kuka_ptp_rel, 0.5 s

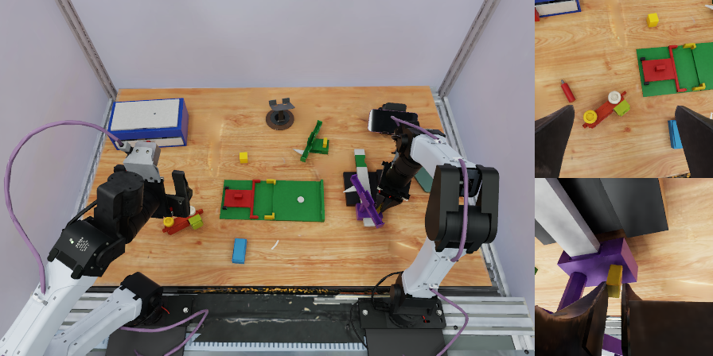R joints -4 100 66 -57 -9 19, 269 -283 57, -1 15 -99, -37 -92 -14, 12. L joints -31 34 51 -45 -17 -14, 206 233 257, 87 -18 -46, -16 -98 7, 90. Camera -196 -4 958, 52 2 -85, 1 -100 -2

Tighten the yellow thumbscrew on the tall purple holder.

R: PTP_REL {A1 -3.34, A2 -4.98, A3 -6.09, A4 0.21, A5 -0.09, A6 47.52}
R: GRIP(0.0)
